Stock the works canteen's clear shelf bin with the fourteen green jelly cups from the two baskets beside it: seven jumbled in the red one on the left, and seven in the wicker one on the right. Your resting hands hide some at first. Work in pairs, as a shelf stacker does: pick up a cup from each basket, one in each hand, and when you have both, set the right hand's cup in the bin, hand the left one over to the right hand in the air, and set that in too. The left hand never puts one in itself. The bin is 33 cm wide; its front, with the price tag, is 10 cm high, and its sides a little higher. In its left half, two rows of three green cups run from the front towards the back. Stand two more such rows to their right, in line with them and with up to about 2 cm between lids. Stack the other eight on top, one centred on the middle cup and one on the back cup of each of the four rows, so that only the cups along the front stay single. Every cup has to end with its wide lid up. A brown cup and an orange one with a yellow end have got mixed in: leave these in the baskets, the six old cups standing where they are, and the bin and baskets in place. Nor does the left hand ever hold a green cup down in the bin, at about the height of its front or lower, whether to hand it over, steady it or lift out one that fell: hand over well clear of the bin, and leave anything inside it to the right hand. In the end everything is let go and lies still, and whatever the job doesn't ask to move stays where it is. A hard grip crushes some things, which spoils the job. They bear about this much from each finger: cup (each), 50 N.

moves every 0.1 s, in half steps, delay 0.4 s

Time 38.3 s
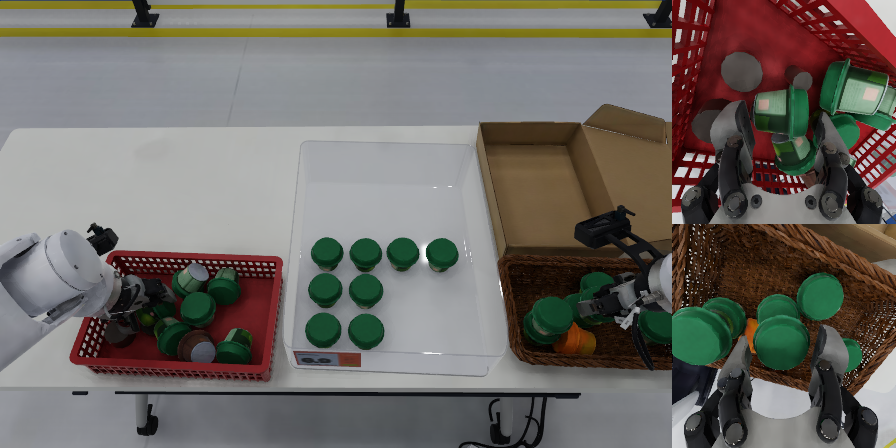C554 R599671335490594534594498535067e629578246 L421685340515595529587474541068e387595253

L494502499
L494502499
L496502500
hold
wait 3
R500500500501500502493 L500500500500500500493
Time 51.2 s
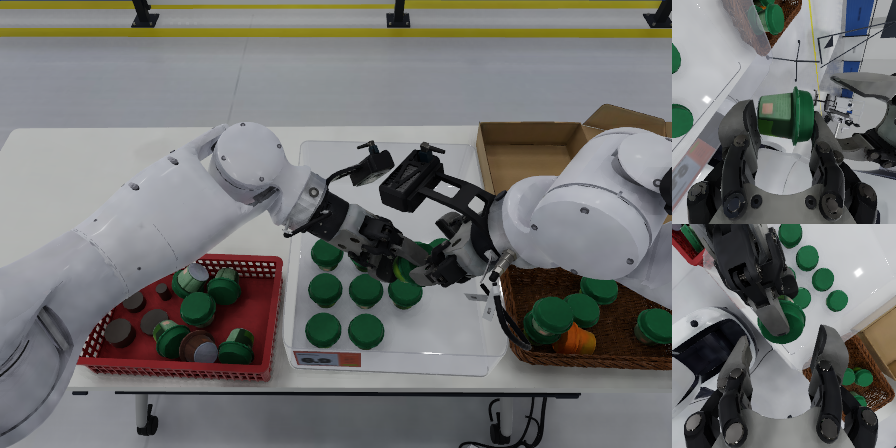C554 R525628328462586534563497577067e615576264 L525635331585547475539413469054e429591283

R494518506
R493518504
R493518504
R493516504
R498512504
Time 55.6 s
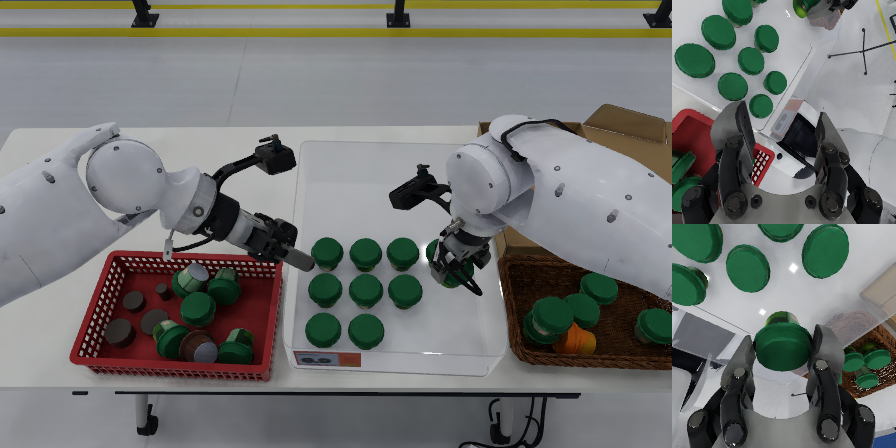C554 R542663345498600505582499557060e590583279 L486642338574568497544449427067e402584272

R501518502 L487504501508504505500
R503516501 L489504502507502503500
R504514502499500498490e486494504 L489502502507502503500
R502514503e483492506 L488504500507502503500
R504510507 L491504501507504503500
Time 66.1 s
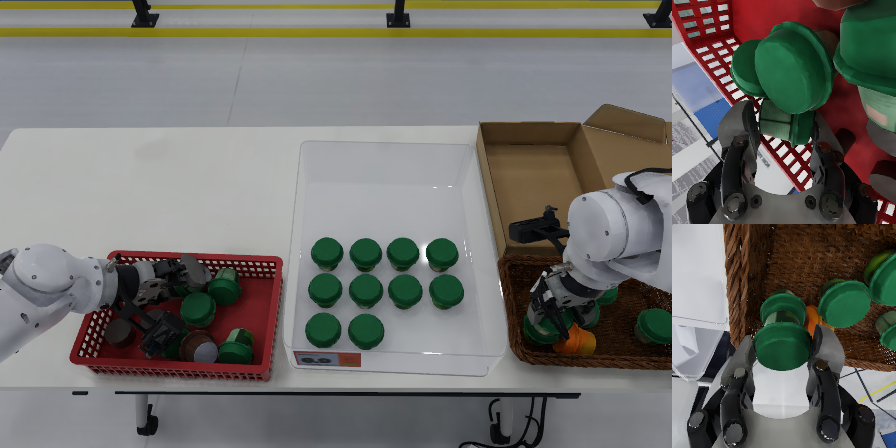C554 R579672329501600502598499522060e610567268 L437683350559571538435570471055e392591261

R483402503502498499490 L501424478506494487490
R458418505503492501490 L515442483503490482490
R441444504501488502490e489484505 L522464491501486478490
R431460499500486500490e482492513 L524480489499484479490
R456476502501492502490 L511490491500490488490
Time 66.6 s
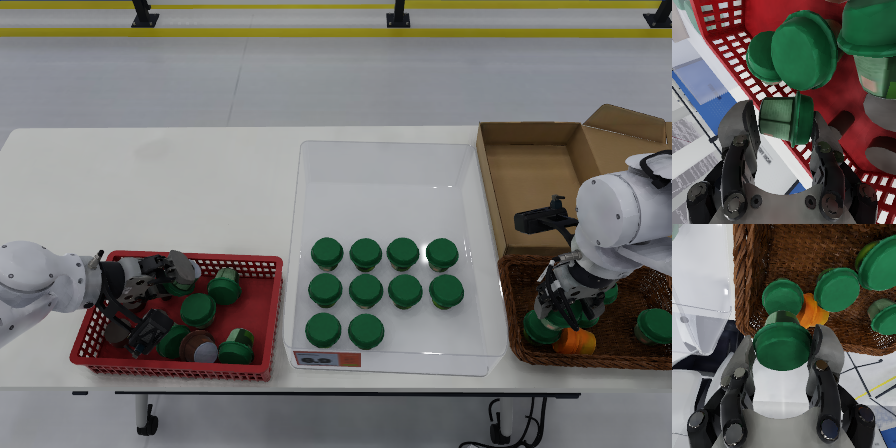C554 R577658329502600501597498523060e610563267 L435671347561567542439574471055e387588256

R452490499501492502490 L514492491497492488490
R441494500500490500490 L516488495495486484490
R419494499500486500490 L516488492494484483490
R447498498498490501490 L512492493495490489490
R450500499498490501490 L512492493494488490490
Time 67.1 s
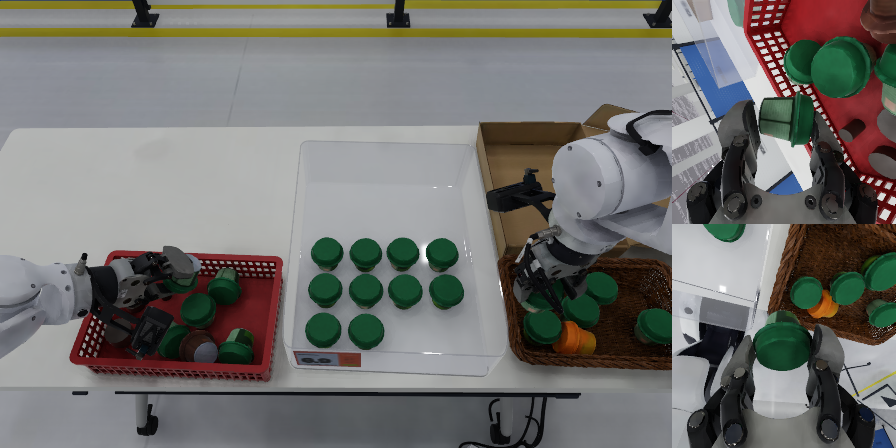C554 R565651329501600502595498531060e606559269 L438667345565558549454581464055e383586251

R439502501500490500490 L516488495491484486490
R421502498501486502490 L518488491489484483490
R448502500501492502490 L512492493493490488490
R451508500498492501490 L512492493494490490490
R439516501498490501490 L515488493490486488490
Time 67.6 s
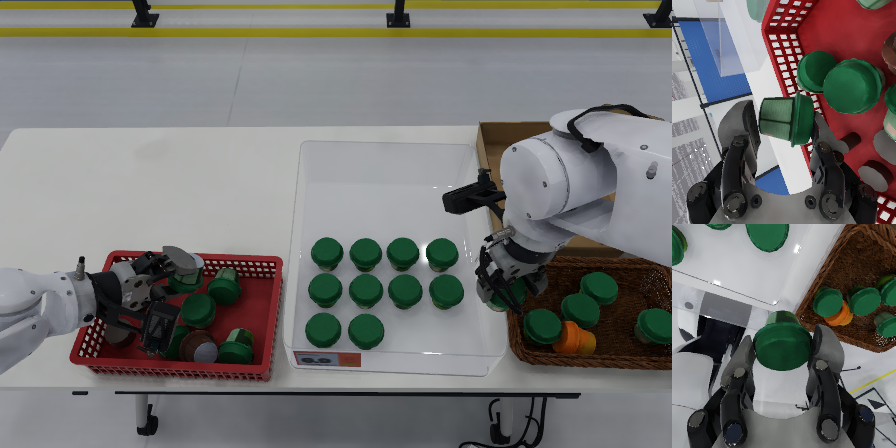C554 R548650329501600502591498541060e599559274 L442664344565554554470583453055e381587248

R423520499498486501490 L520486490488484484490
R451514500500492500490 L513490494494490490490
R463530502501494502490 L515492493492490491490
R466552503501494502490 L515488493487484487490
R462562496498490501490 L520486490486486485490
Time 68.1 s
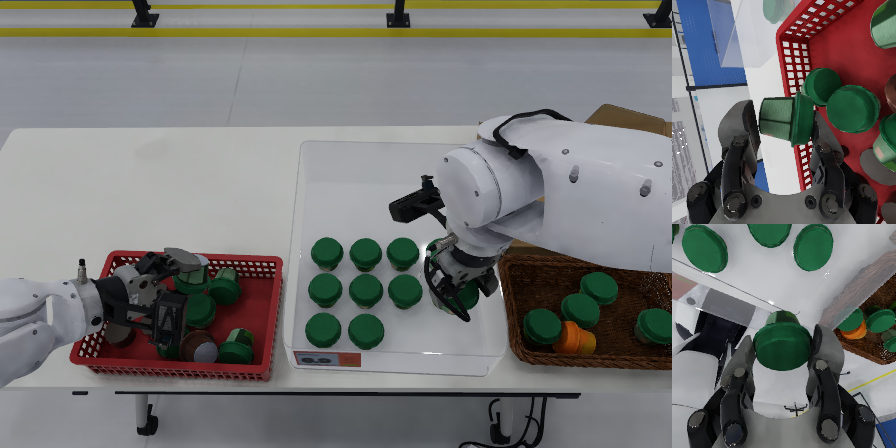C554 R534653328501600501587498550060e589561279 L445662343564551557485582444055e380586246

R477542498500494500490 L514492491492492491490
R489536502 L513492494490492492490
R495538503 L513490494487490491490
R494540499 L515486493489490490490
R497532499 L513488494493492493490e496506490
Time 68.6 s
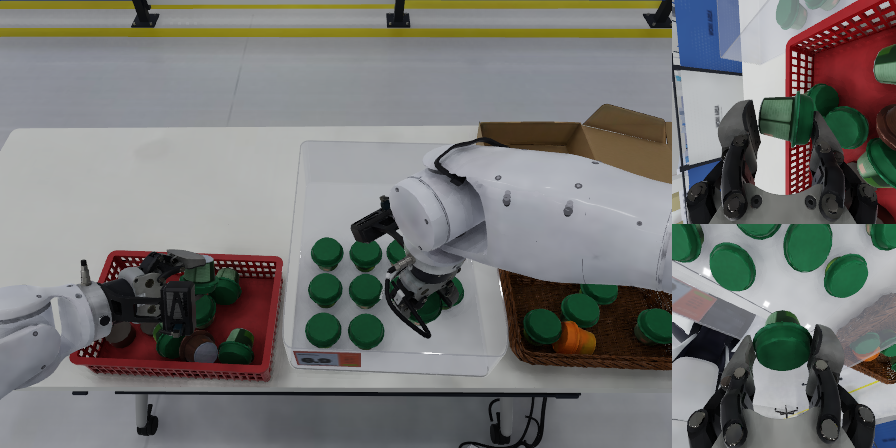C554 R526662328500600502584499555060e582566282 L447660342563550559497577437055e379586244

R497524499500498500490 L511492495494494494490
R498518501 L507494496495496496490
R498510501 L508494495494494494490
L511492495490492492490
L515490493489494493490
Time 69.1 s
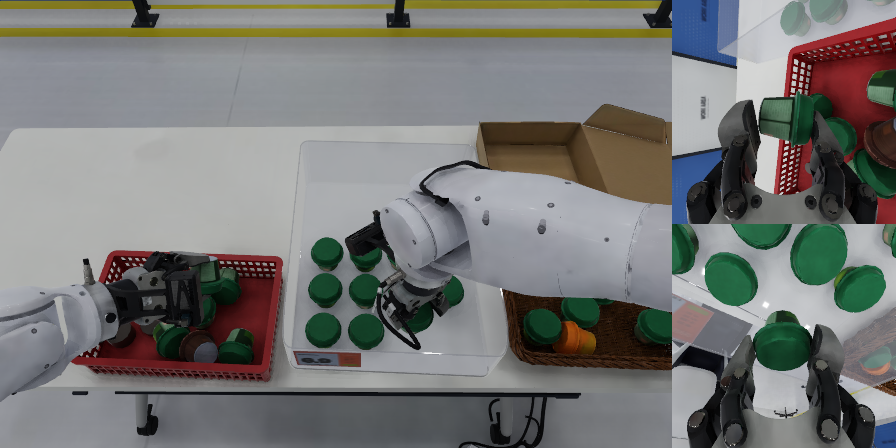C554 R525670328500600502583498555060e580571283 L450658340562552559508571430055e378586243

L513488494490494492490
L511488495493494493490
L505494497
L503496498
hold
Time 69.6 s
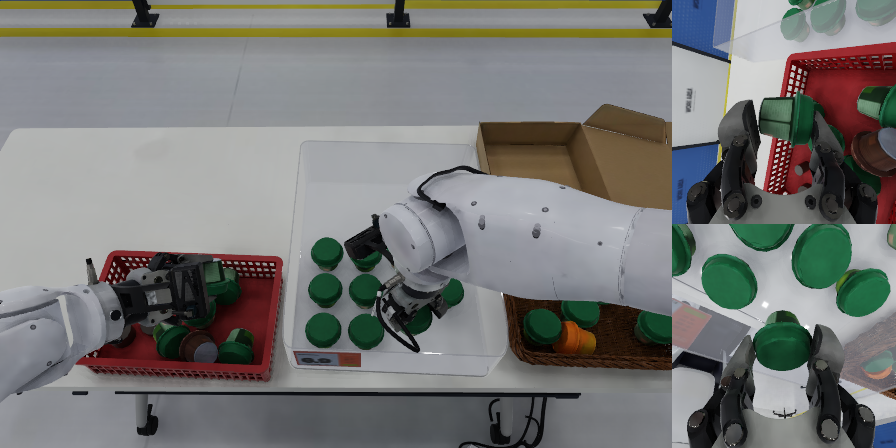C554 R525671328500600502583498555060e579571283 L452656339561553559516564425055e378586242

hold
R500518500 L513490494486500497490
R500536500 L525482487474500493490
R501548497 L531472492476500492490
R502544499497500499490 L526478493479500492490
R502536499 L520482494484500494490
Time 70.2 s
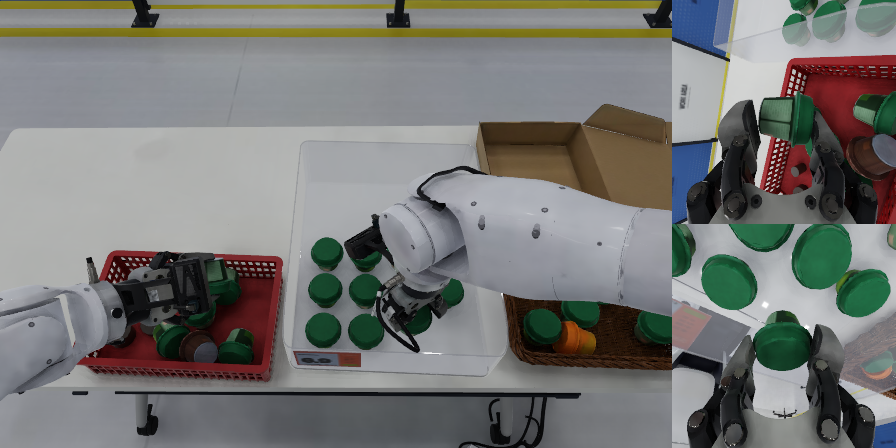C554 R525672329500600503583498555060e579573283 L453656338561556556518559422055e378586242

R501528502 L516486495488500496490
R500520500 L511490498491500496490
R500516500 L512490497491500496490
R500514500 L511490498489500498490
R500514500 L512488497489500498490
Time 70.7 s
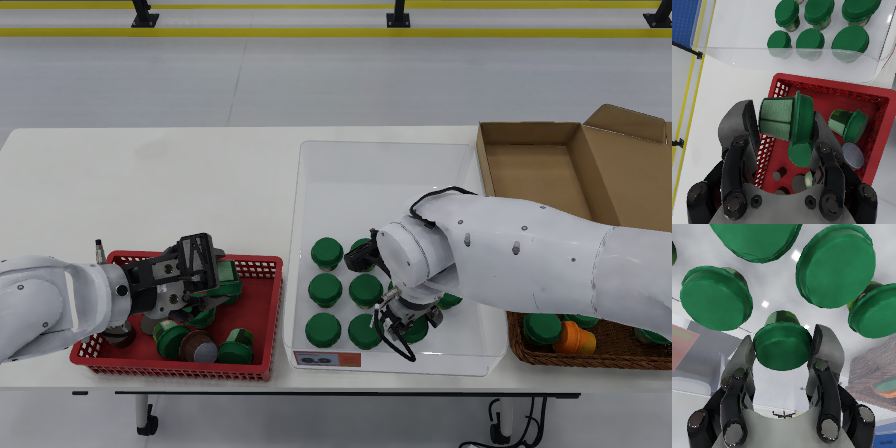C554 R525682329500600501583499556060e576578283 L458652336565561546522543412055e379585245

R502514499 L512488500488500496490
R502514499 L512490497488500496490
R500512500 L507492500493500497490
R500506500 L503496501
hold
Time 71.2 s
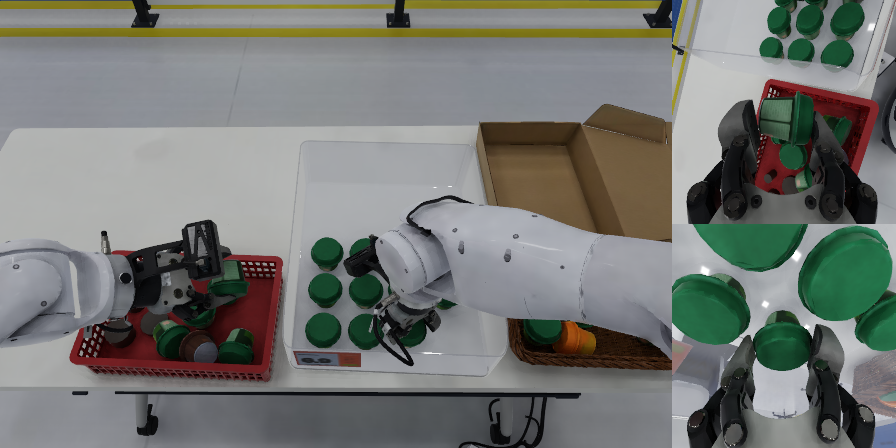C554 R525686329500600501583499556060e575581283 L462649334567564538523532408055e380584246

R501504497
R501504497
R501504497
R501504497
R501504497
R501504497
R501502497500500500514
R501502497500500500508
R501482497499500498505 L521494499491500496490
R502462499 L539490499481500496490
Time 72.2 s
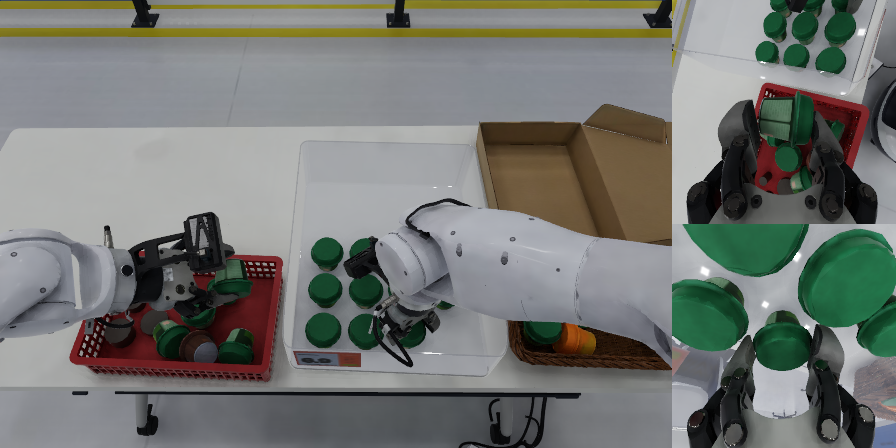C554 R525686329500600502583499556060e575581283 L462649334567564537523530407055e381584248

R499436503 L552486500477500493490
R499424503503500501500 L552486500474498493490
R498430504 L545490500478500495490
R496430498513494501500 L548488501478500495490
R497426495522490501500e544454487 L553488502474500493490
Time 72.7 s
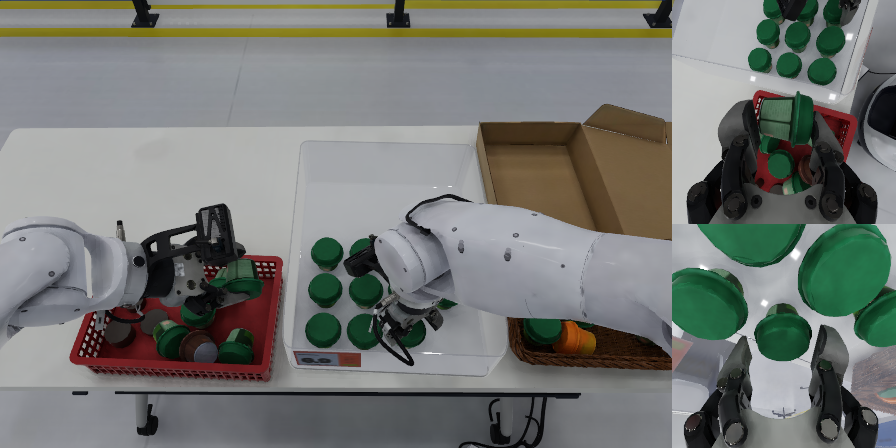C554 R526681328502600501583498556068e577577283 L469647334570565530524518405055e383584252

R496436493519490500500e537464488 L545490500480500494490
R491436489522488501500 L545492500477498493490
R494428490529486498500 L556492498469498491490
R495446492521490499500 L544494498478500495490
R495446489521488499500 L542494502479500497490e534512528
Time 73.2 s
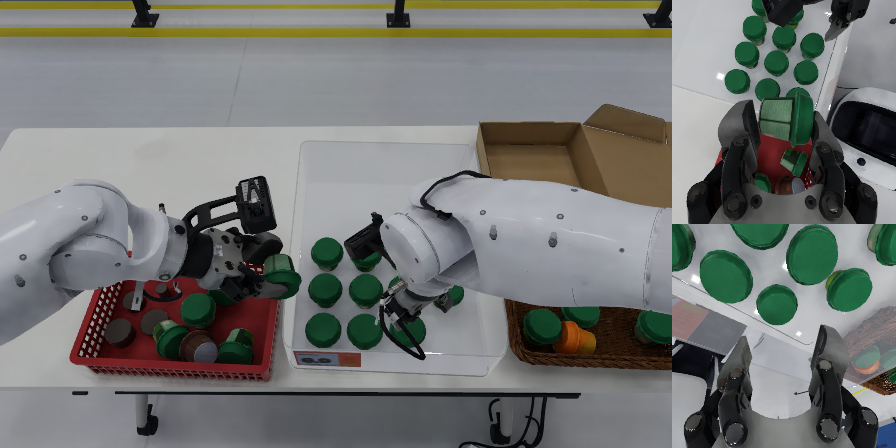C554 R526665328502599512581491559068e584567281 L482644334574565516524495403055e391585262

R499434491527486497500 L552492500472500494490e545516533
R496446490521490499500 L547490499480500491490
R498448489521490499500e523478483 L542494499480498494490
R499434491527488497500e528474477 L553492497470498493490
R495446489519490500500 L546494497478502495490
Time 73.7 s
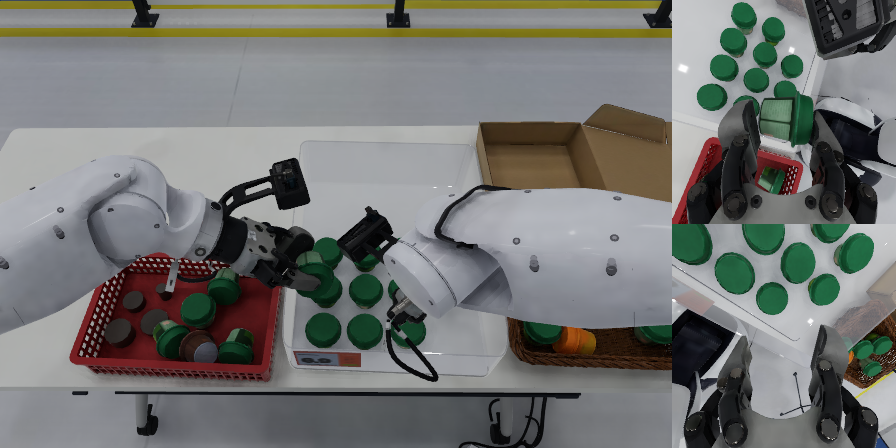C554 R525649326501594535574476563068e591557277 L497640333579562500523470408055e401586270

R494446487521488499500 L542496502478500495490
R498434489527488497500 L552492500470498493490
R498446489521490499500 L544494498478500495490
R499458491516492499500 L534496502483498496490
R500460493516492499500 L536494501481498496490
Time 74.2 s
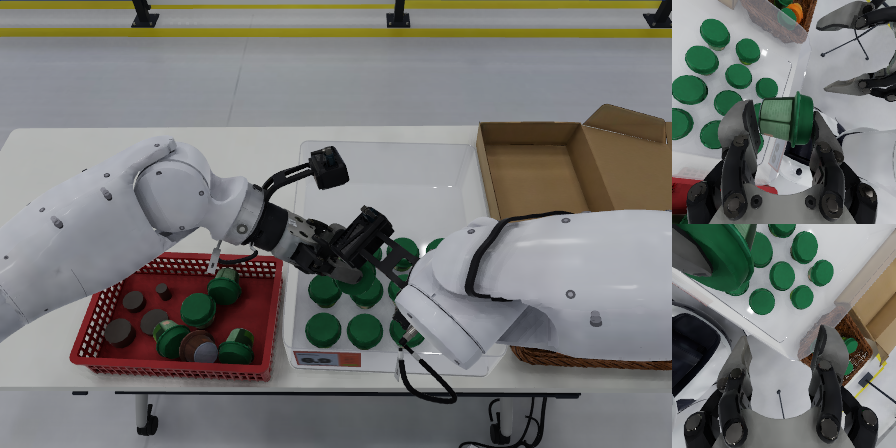C554 R524636324498585553567462563068e595551273 L509638333583555487521448417055e412588277

R498460494516492499500 L543494497480500494490e547522511
R500472496511494498500 L526500500483500496490e536520505
R501486497506498498500 L520500502486498497490
R502492499 L520498502489498498490
L518498498492500498490
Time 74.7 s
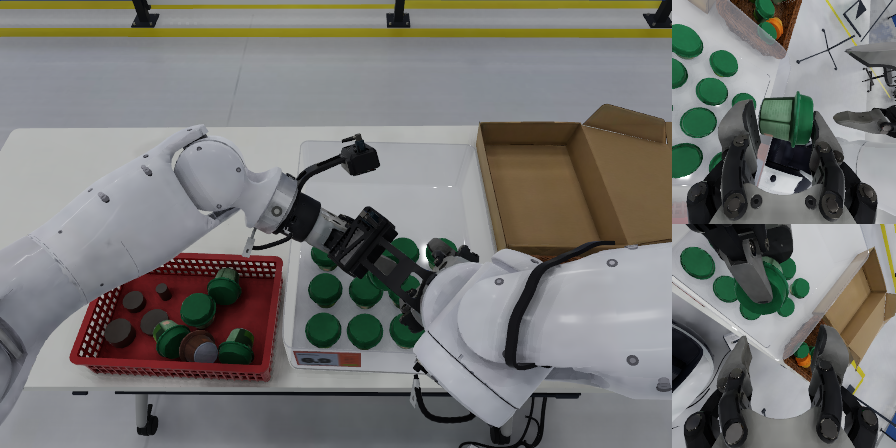C554 R524626322495577564563453562068e598546269 L518635332585549479518435426055e421590281

L513500499492500498490
L512500500492500498490
L513502499492500498490
L513500499492500498490
L509502499493498500490
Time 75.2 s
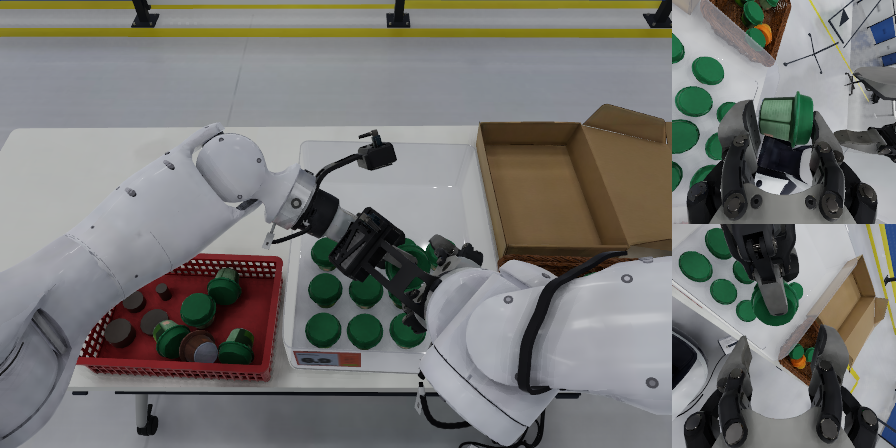C554 R524625322495575565562451561068e598544268 L523634332586544475517428432055e428592282

L504502500
hold
hold
hold
hold
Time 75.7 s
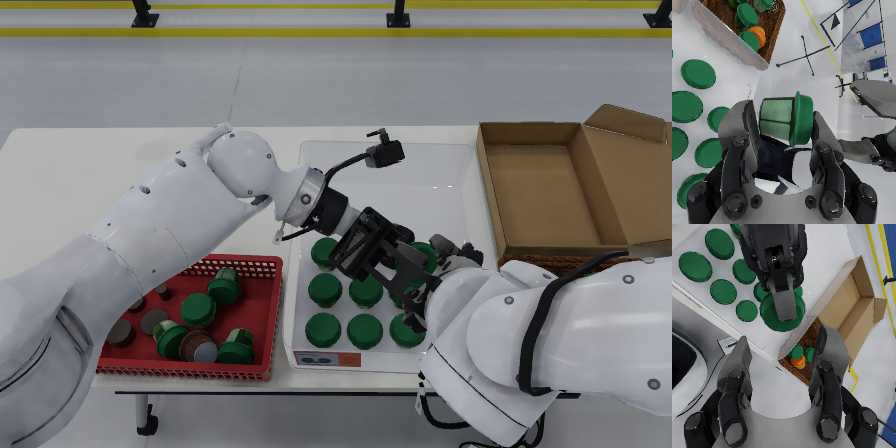C554 R524624322495575566562451561068e598544269 L526634332587541473516425436055e432593282

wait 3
R499512513497500499500
R497524525
R496532531497500499500
R497532525
R498526523497500499500
R499522517
R500518514
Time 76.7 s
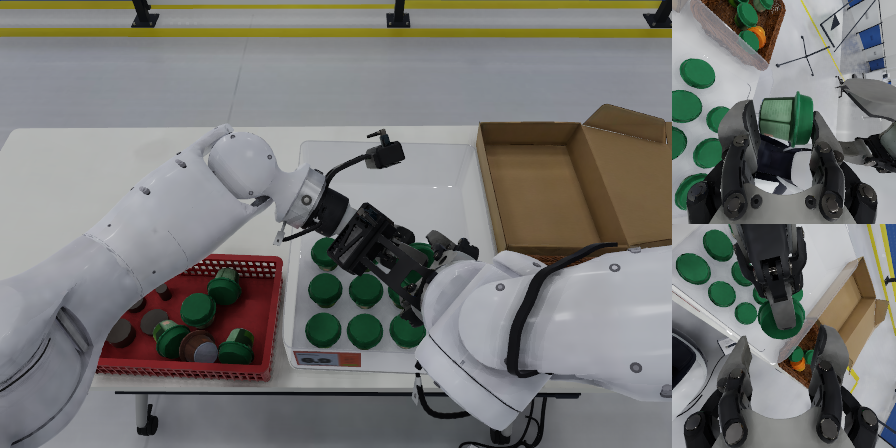C554 R524627325495576565562451562068e597545270 L526634332587541473516424437055e432593282

R499516510
R499516510
R498516511
R499516510
R499514510
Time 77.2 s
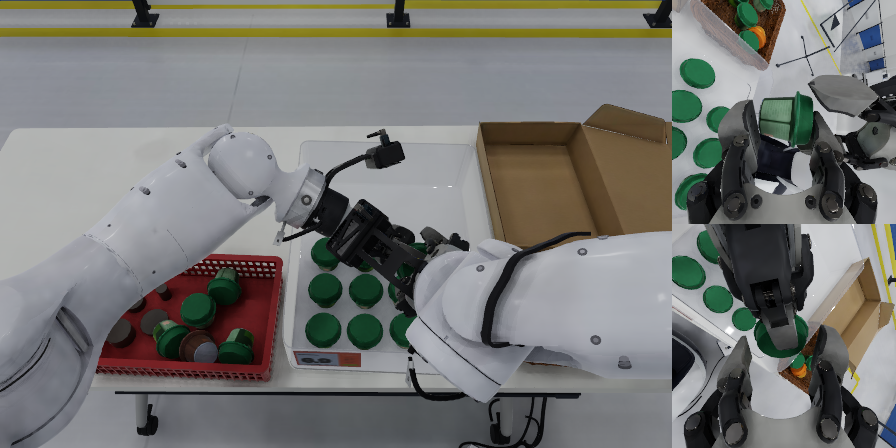C554 R523632329495577564562452562068e595548272 L526634332587541473516424437054e432593282

R499508506
R499504503
hold
hold
hold
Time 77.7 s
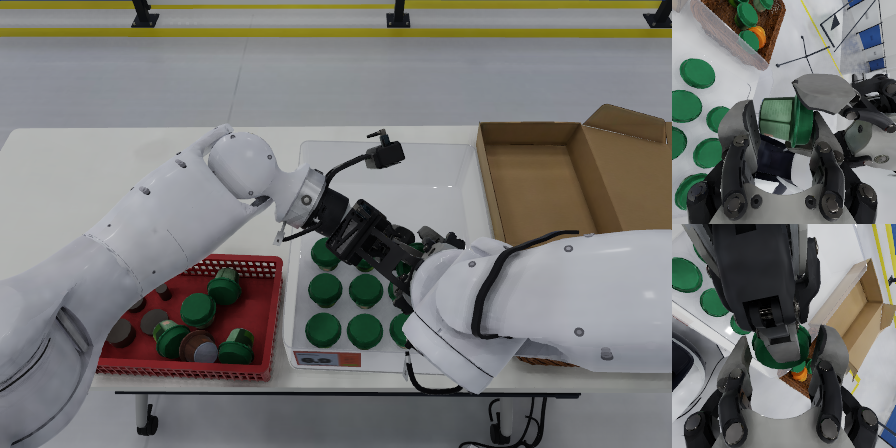C554 R523634331495577564562452562068e594550273 L526634332587541473516424437054e432593282

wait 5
R500502500499500498493
R500502500499500498493
R500500500498500501486
R502500499498500501486
R503500501500500500486
R503500501500500500493
R503500501500500500493
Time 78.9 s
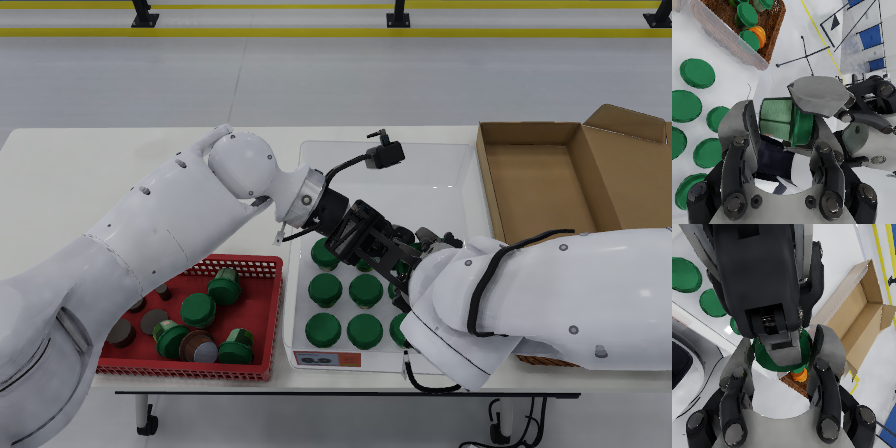C554 R523635331495577563561452563061e594550274 L526634332587541473516424437054e432593282

R503500501500500500493 L498500501500502500514
L498500501500502500514
L499500503502500499511
R496498500
R496498500 L482490505
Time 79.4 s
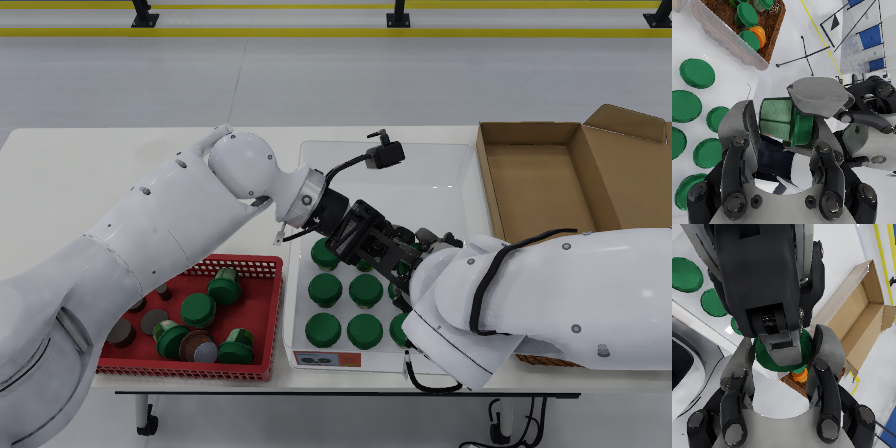C554 R523635331495577563561452563061e594550273 L526634332587542472516424437061e432593282

R496498500 L463482512499502498500
R510502494 L442474517502500499500
R524504485 L435474520504498500500
R530508481497502499490 L435474517504498500500
R529528486487506501490 L437482509517494504500
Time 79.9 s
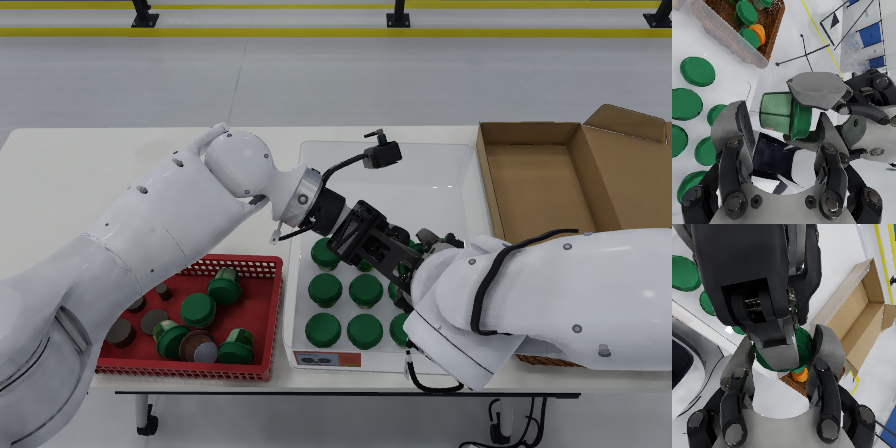C554 R523635331495577563561452563061e596550273 L521632333587541471515424436067e429592282

R531548492475512502490 L431490503529492508500
R525540498479510501490 L451496493521496508500
R520538502478512502490 L460498490523496507500
R522546498469516503490 L452500492533494507500
R528554499464520504490e503542512 L437500495538494507500
